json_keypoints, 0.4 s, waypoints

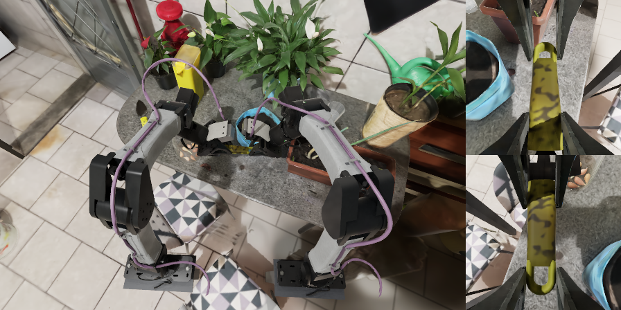R 341 -42 189, -3 63 -78, 100 -4 -7, 25. L 344 37 188, -3 -78 -62, -100 3 1, 25. Camera -15 14 832, 46 1 -89, 4 -100 1
{"right": {"points": [344.8, -117.2, 281.9, 319.0, -40.7, 190.3, 363.6, -42.5, 187.2]}, "left": {"points": [347.7, 130.9, 262.4, 321.4, 37.5, 188.2, 366.2, 36.1, 187.7]}}

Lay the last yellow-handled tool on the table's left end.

{"right": {"points": [345.5, -116.7, 280.9, 309.3, -39.3, 190.5, 374.2, -41.9, 185.7]}, "left": {"points": [347.0, 129.7, 261.0, 327.8, 36.5, 186.2, 359.2, 35.5, 186.0]}}
